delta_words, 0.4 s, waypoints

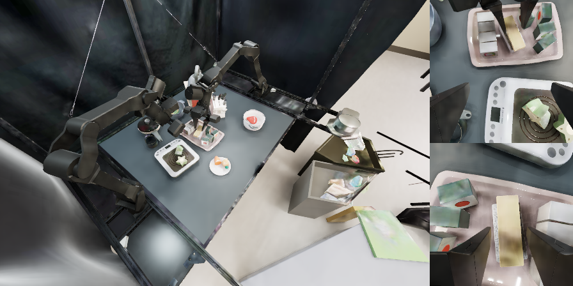R -78 626 584, -22 87 -44, -91 -1 42, 37. L -177 528 500, 30 89 33, 74 0 -68, 86. Camera 676, 0 79 61, 100 -1 0

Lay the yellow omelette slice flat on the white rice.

R right 22 up 92 away 20 tipnear 1 cw 9 open 49 L right 0 tipaway 0 open 1
